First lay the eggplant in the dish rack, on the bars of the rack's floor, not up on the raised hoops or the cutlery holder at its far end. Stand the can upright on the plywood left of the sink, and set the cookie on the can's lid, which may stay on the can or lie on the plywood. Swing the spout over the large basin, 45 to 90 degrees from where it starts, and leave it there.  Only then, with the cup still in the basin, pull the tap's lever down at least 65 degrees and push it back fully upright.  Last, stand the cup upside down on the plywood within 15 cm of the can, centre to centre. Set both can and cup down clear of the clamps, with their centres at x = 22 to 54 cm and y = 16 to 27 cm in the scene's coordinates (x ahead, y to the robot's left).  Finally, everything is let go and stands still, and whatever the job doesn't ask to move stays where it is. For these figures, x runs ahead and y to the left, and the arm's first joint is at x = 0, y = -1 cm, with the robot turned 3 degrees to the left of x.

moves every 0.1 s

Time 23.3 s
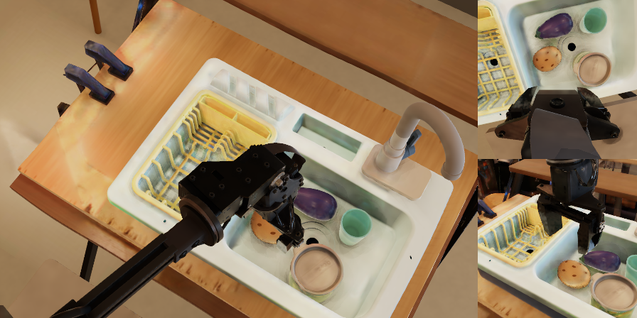C565 R510666307508600501427505569051

R503505502502508501492
R506510504504516502492
R509512505506519501495
R507510505506518501500
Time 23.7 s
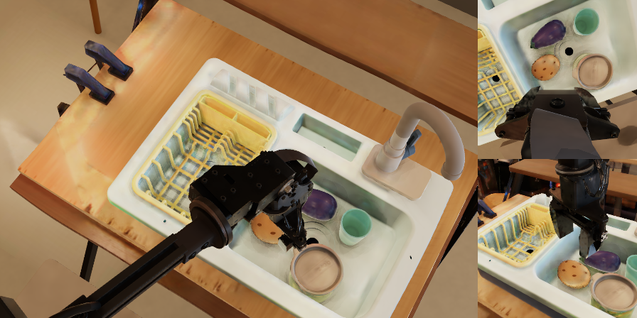C565 R513669308508600506442500581044

R507508506506517501500
R507508507506517501500
R507509507505517501500
R506508507505517501500
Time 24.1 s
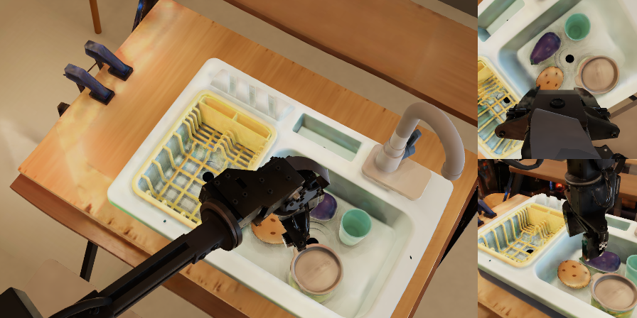C565 R516671311510599513463492593044

R507508507506517501500
R507508507506517501500
R506509507506517500500
R505509507506516501500
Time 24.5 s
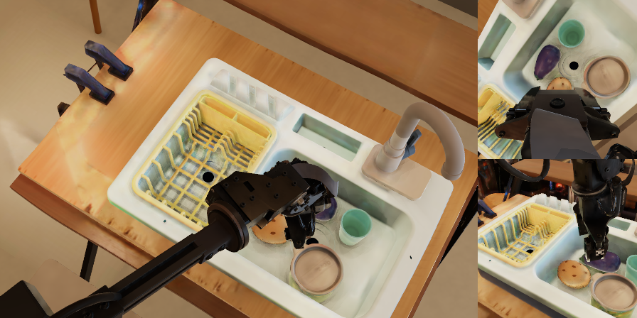C565 R518674313514597520486482597044

R505508508505516501500
R507508507505517501500
R506508506505515500500
R505508505504513500500
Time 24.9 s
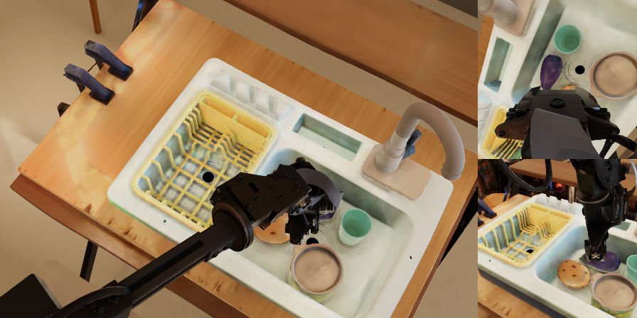C565 R521676316519595524509474596044

R504506504503511501500
R503506504503510501500
R504505504504510501500
R504506504504511501500
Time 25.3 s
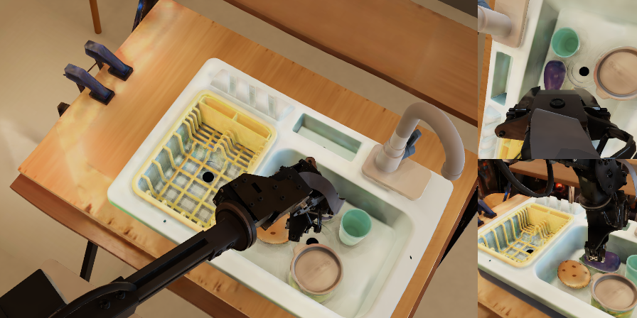C565 R523678318522594527523469592044

R503505503503508501500
R500503501
hold
hold
hold
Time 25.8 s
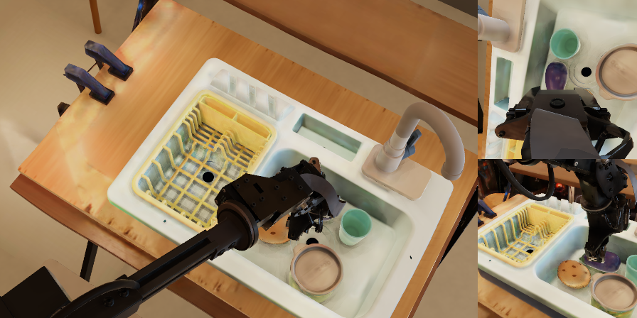C565 R523679318522594527527467591044

R501515506500498500500
R503529512499494500500
R501527509498494501500
R500522508499496501500
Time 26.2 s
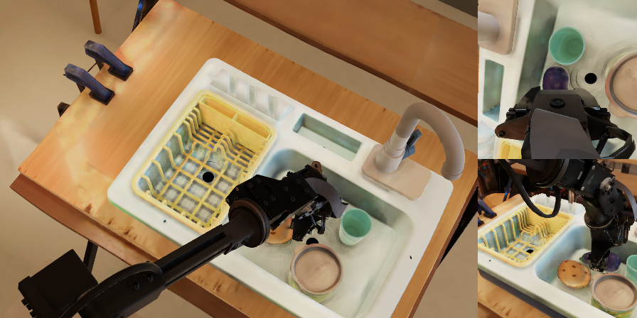C565 R525687320522594528524467591044

R500520511500496500500
R500521509499497500500
R499519507
R499510504499498501476
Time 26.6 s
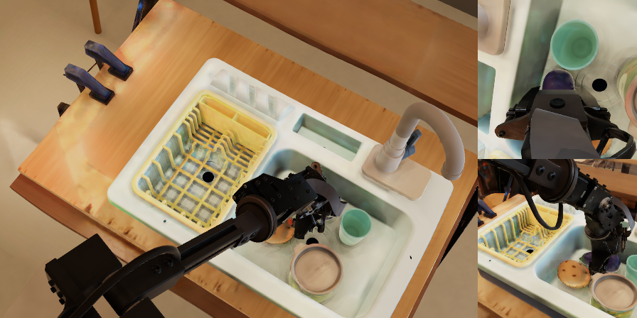C565 R526694323521594528523467592041

R498504502499499501476
R498501502500499500482
R498501502500499500483
R498501502500499500483
R498501502500499500484
R499484501500499499490
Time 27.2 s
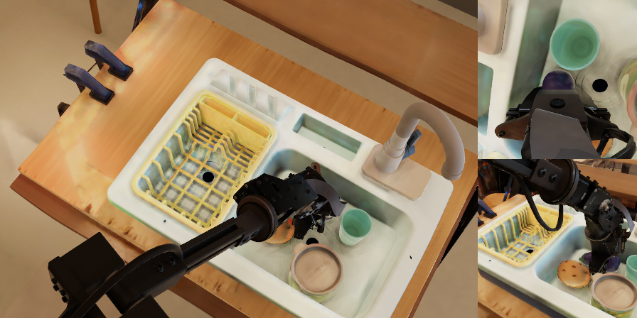C565 R526694323521594528522468592037

R500467501501499497490
R500460500
R502452501503500497490
R503452500502500497490
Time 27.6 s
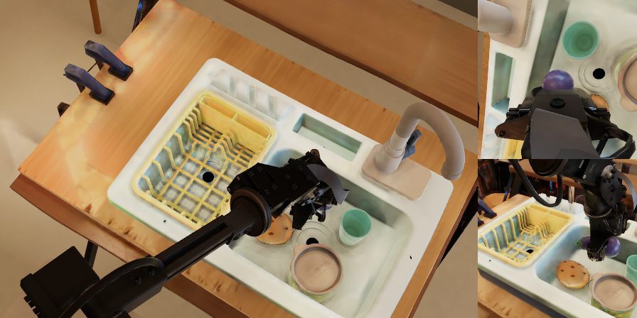C565 R524682323518594528522468592037

R503452498501501497490
R503467499501501497490
R503484500501501497490
R502494499
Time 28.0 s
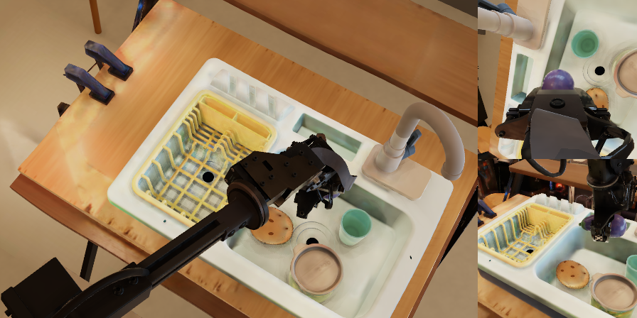C565 R525673323520594529523467592037

R501495499
R501495499
R501495499
R501496499
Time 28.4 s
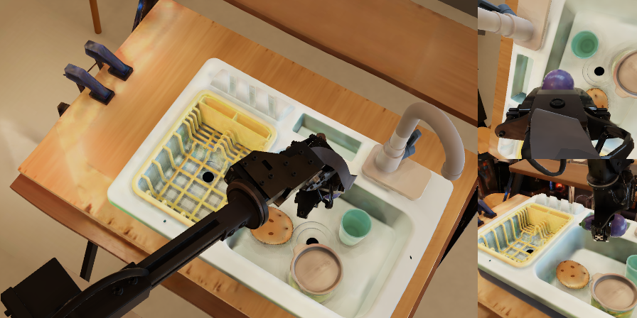C565 R525673323520594529523467592037

R501497500
R501498500
hold
hold
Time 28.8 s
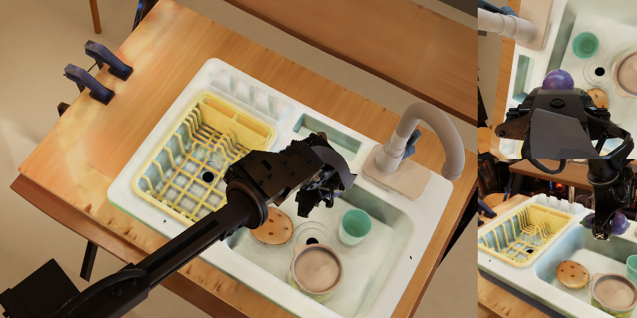C565 R525672323521593529522467592037

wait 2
R485503501496501502490
R470505501493504504490
R461507504491503505490
R473507503494500504490
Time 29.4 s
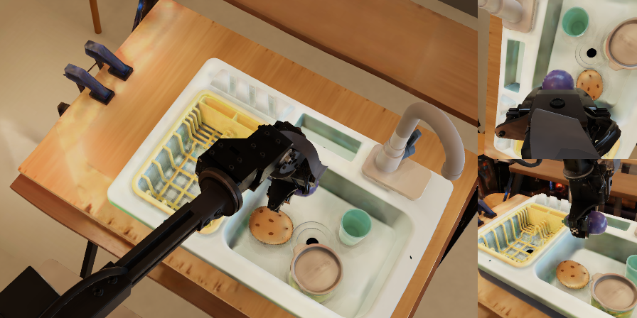C565 R516673324519596520529475593037

R474504504494500503490
R467503505492503504490
R463503506492502504490
R463502509493502504490
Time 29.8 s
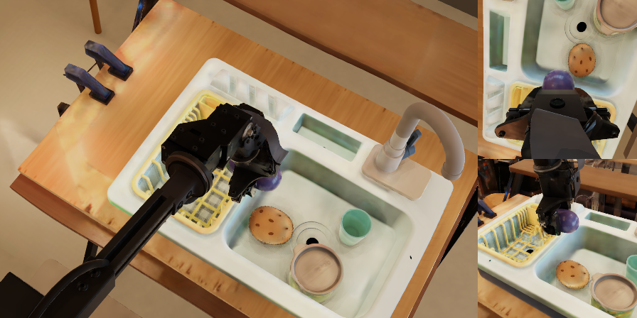C565 R504673326515598509535486592037

R463502509492503504490
R465501510493502503490
R471514507493501503490
R476524504493501503490
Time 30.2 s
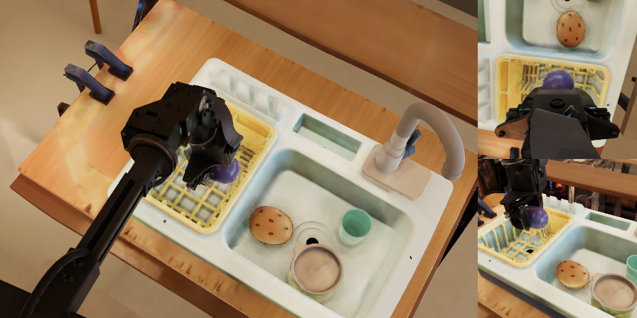C565 R492674328512599501541494591037

R482526502493501503490
R489527500495499502490
R495525499497499501490
R498523497497499501490
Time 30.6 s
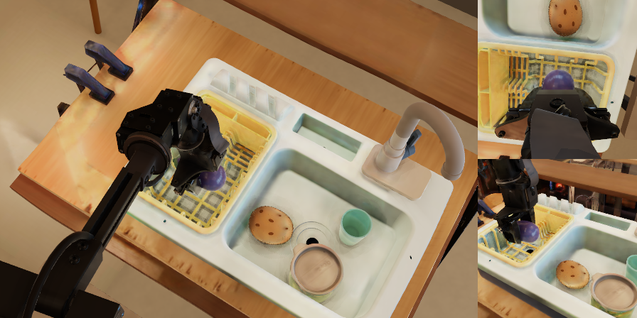C565 R488682328510599496541499591037

R498520498
R498517498
R498514498
R499513498
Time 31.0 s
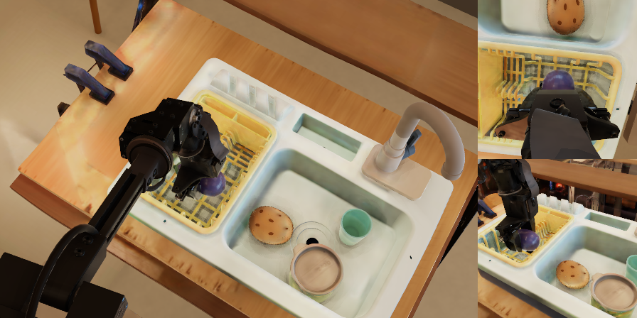C565 R488686328510599496541499591037

R499513498
R499513498
R498513498
R498511498
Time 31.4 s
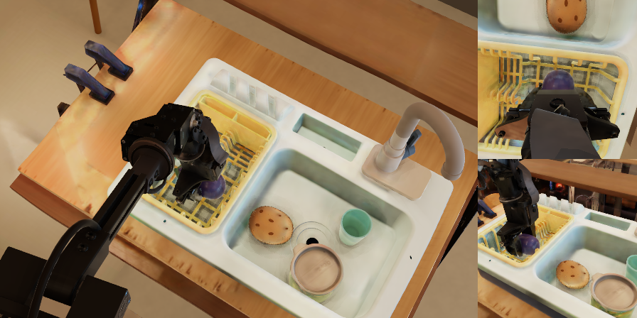C565 R488689328510599496541499591037

R498508498498500501514
R499506499498500501508
R499506499
R498506498
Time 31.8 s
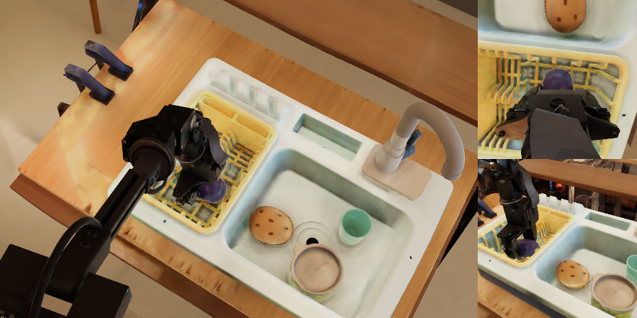C565 R488689328510599495541500591045

R498505498
R499503499
R499502500
hold
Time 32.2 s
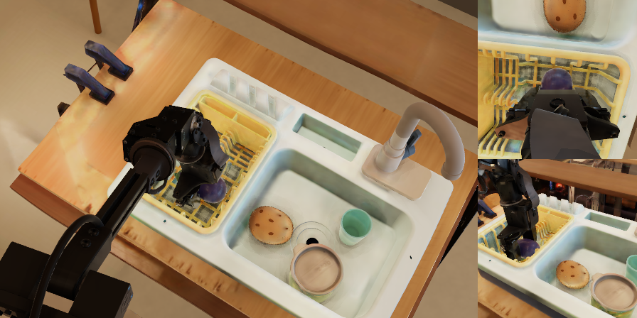C565 R488690328510599494541501591045

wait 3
R499481503502499500500
R498462506504499500500
R501453502504500500500
R505449498505500500500
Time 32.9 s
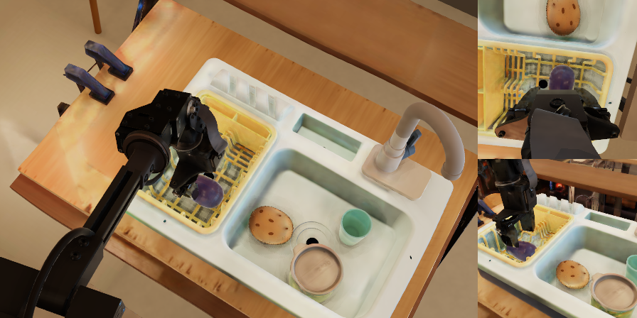C565 R488680327510599494540502592045

R516463489504500501479
R526476484503500501479
R522487486502502501488
R523494488
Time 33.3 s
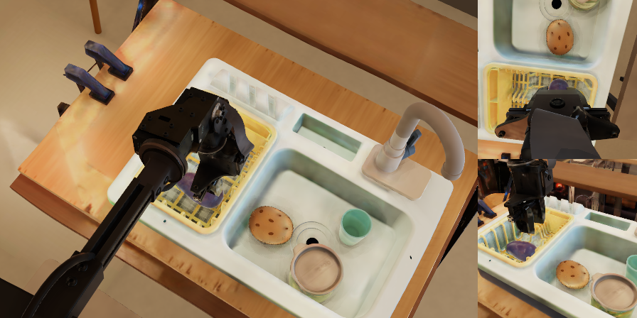C565 R495673323508600496539501592024

R529498486502500501500
R532499485
R532502483502501501500
R532503482501500502500
